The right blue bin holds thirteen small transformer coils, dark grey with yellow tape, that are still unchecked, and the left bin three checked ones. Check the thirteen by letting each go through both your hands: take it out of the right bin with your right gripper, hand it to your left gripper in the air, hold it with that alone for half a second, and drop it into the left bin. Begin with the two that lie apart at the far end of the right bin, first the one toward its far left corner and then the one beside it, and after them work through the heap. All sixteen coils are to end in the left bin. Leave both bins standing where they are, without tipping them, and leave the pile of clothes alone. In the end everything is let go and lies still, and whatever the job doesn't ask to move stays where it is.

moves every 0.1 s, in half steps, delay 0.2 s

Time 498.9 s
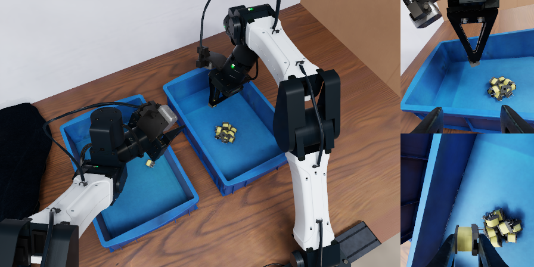C558 R507674379458590485562540567015 L488665361569527567562525426046

R489470474495508504500 L554546535494510481500
R493482483496504503500 L548546534495508484500
R496486487 L540550527493508487500
R495486488 L527548517491506491500
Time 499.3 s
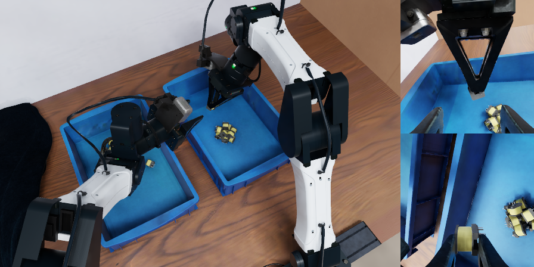C558 R506670374455588483565546561015 L498665367575516564560522423046

R495486488 L522548514491502495500
R496488491 L519546515492500498500
R497490492 L521546516494500499500
R500494496 L519550516493500501500
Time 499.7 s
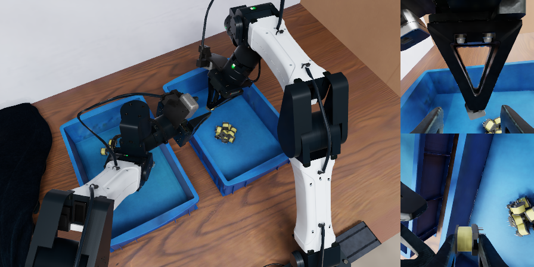C558 R505669373454587482565546560015 L503665370578513561559519422046

L513552518491498500500
L513552518490496502500
L513554518490496502500
L511554514490496502500
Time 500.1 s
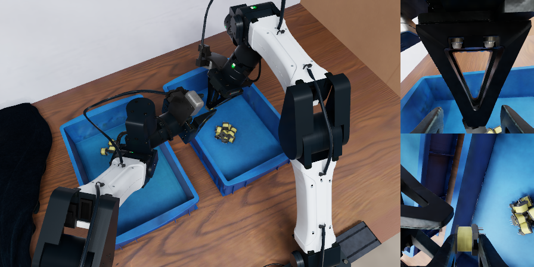C558 R505668373454587483565546560015 L506665372579511560558520421046

L504556513490496502500
L499556511490494502500
L497556510490494502500
L497556510490494502500
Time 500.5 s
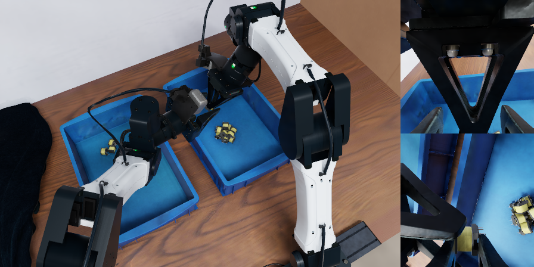C558 R505668373454587483565546560015 L508665372580511559557519420046

L497556510492494503500
L498546508492496503500
L499524506
L499504502
